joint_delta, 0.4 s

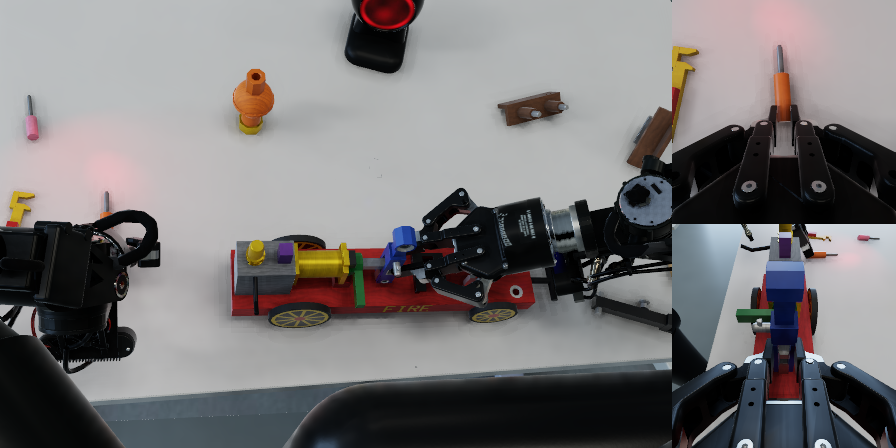R joints 72 -23 -39 73 75 35 -25, 313 -35 98, 1 87 -50, 100 0 1, 21. L joints -75 35 45 -94 -132 -17 -24, 371 294 19, 51 -1 -86, -2 -100 0, 15. Camera 3 197 883, 41 -18 -89, -9 -98 16

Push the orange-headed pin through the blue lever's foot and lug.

R500500500500500500500479 L492507500491501503498485
